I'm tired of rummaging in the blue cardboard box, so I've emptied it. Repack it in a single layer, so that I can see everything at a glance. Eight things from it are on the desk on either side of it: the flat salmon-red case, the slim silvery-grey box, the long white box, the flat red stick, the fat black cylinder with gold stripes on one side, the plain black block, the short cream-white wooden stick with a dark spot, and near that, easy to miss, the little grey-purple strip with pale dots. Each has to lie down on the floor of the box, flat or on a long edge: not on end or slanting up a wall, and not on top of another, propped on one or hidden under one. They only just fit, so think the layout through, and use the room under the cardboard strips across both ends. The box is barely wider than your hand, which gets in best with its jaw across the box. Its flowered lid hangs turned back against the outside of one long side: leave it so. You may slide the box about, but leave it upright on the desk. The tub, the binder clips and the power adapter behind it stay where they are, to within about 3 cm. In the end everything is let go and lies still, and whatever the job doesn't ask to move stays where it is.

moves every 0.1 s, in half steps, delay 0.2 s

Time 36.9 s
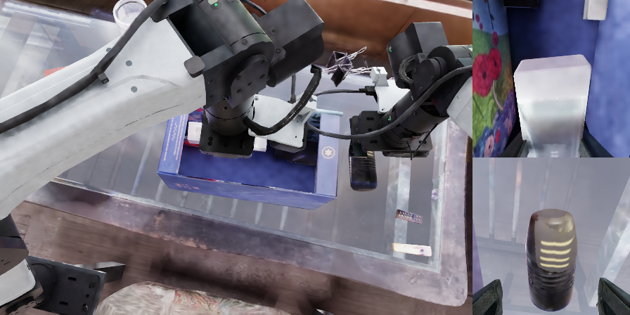C574 R567641293502600497600498499068 L501623293508600503488504401030

R498496504 L506494503
R498500504 L504500502
R498500504
R498500504
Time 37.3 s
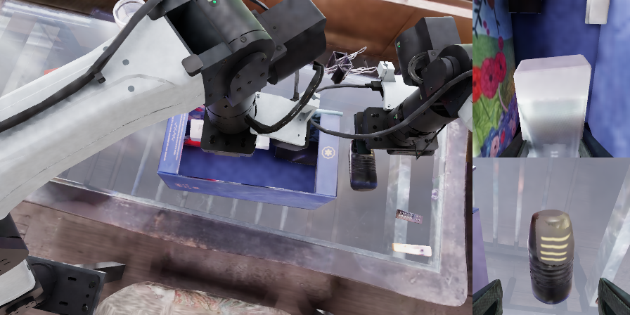C574 R568639293501600499600499497068 L502622293510599504488505401030

R498500504
hold
hold
hold
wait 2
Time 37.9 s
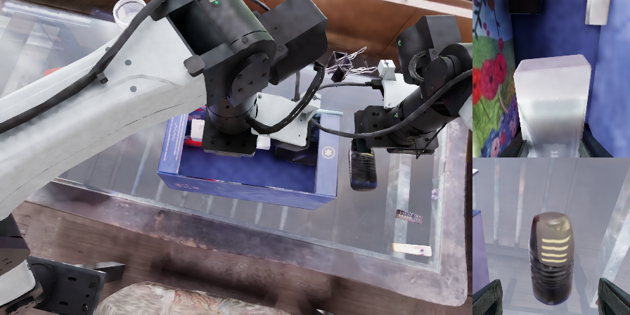C574 R567638294501600500600499497068 L502622294510599504487505401030

R502532500 L495534493488500503490
R504562502498500500500 L492568483479500506490
R504582498 L479596474467502512490
R503594494494500501500 L466608466461502512490
R504582496496500500495 L456598467461502510490
R504566500498502500495 L448584470463500508490
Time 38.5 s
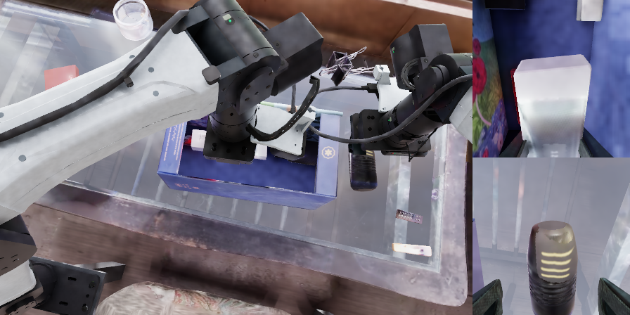C574 R567646294501600500600499497068 L501633291504600494486494401030

R504544500 L455576473468500506490
R504530496 L461576476474500503490
R505524489 L472576481482500500490
R504524485492500501500 L478572486488500497490
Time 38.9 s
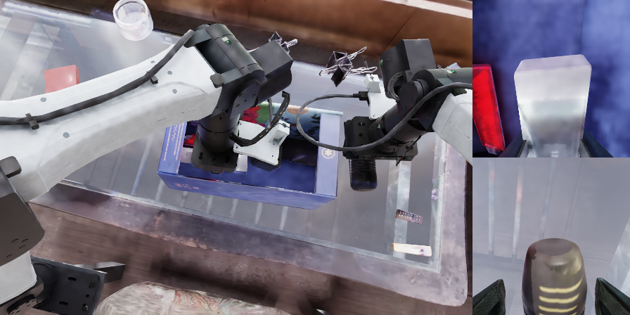C574 R567651295500600503600500497064 L493646288499598480487480403030

R506524483492500501500 L489558491492500497490
R506524481490500499500 L493548495492498497490
R504522483492500499500 L495530494494498497490
R501514490 L493518491492498499490
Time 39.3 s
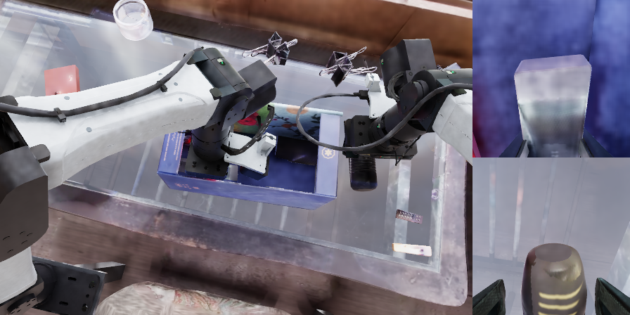C574 R568652295500600502600500497064 L491656287499598478486478404030

R501506494498500500478 L489508489492498499490
R500500498500500500478 L488506487490498501490
R500498500500500500488 L486506487490498501490
L484504486490498503490
